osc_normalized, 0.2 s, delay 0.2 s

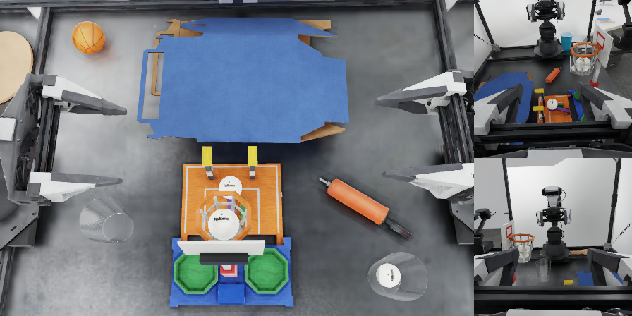R -2 -172 320, 0 100 5, 100 1 -3, 81. L -1 153 297, -1 -98 -19, -100 2 -5, 80. Camera -173 -7 781, 30 2 -95, 0 -100 -2

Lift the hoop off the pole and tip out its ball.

[0.000, 0.000, 0.000, 0.000, 0.000, 0.000, -1.00, -0.018, -0.074, -0.021, 0.183, -0.047, -0.107, -0.99]
